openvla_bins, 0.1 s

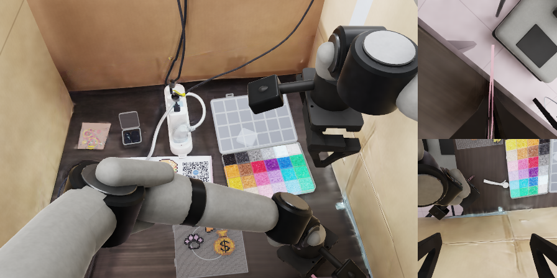R 161 -4 610, 0 60 80, 1 -80 60, 89. L 194 255 813, 15 69 71, -74 56 -38, 4. Camera 827, 0 -57 -82

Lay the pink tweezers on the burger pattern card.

128 128 128 128 128 128 253 127 124 121 128 128 129 0
